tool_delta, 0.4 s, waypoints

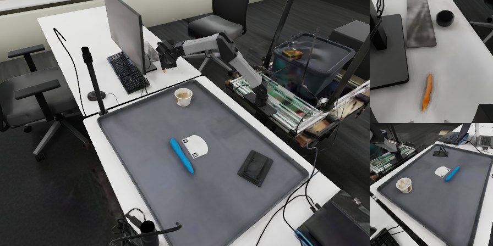R -98 750 1181, -27 58 77, 94 -3 35, 41. Camera 799, 1 73 69, 100 -2 0

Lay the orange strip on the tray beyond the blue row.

R512497547502498501501
